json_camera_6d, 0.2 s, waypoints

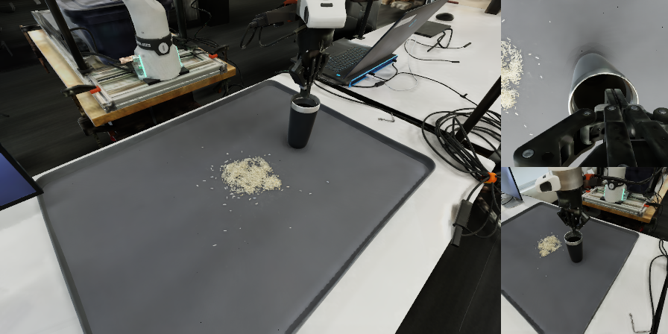R 137 -188 608, 1 68 74, 72 -51 47, 3. Camera 463, 2 -69 -72
{"arm": {"position": [0.137, -0.188, 0.608], "rotation": [-0.695, -0.528, 0.489, 0.719, -0.515, 0.467], "gripper": 0.003}}

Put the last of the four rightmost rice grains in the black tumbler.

{"arm": {"position": [0.135, -0.173, 0.613], "rotation": [-0.682, -0.537, 0.497, 0.731, -0.483, 0.482], "gripper": 0.000}}
